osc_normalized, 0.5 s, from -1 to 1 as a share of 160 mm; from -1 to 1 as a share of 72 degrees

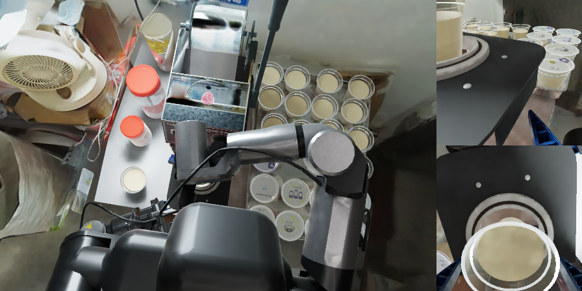R 256 55 240, 1 0 -100, 12 99 0, 97. L 144 82 132, 46 -87 -16, -88 -47 0, 41. Camera 132 -17 1128, 23 3 -97, 15 -99 0

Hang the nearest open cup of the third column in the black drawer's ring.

[0.010, -0.003, -0.243, 0.000, -0.001, 0.000, -0.71, 0.000, 0.000, 0.000, 0.000, 0.000, 0.000, 0.21]
